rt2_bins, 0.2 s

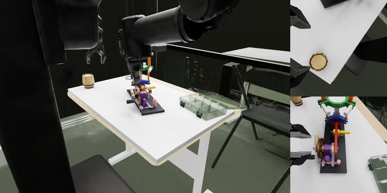R 174 -78 158, 28 35 -90, -31 -85 -43, 32. L 193 347 146, -25 -28 -93, -62 78 -7, 85. Camera -279 -695 402, 59 71 -40, 77 -64 0

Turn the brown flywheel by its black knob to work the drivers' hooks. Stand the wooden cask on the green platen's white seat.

0 119 126 114 123 119 122 178 118 135 114 137 124 120 48
